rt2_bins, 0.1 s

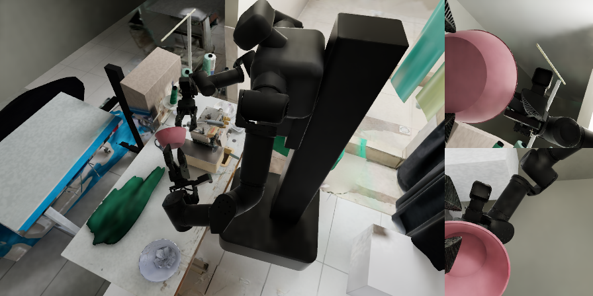R 317 123 361, -29 96 -4, 96 29 -3, 32. L 355 188 344, 49 -79 37, -17 -50 -85, 89. Camera -22 780 1197, 16 -58 -80, -96 -26 0

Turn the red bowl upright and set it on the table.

0 128 128 128 128 128 128 212 128 128 128 128 128 128 30
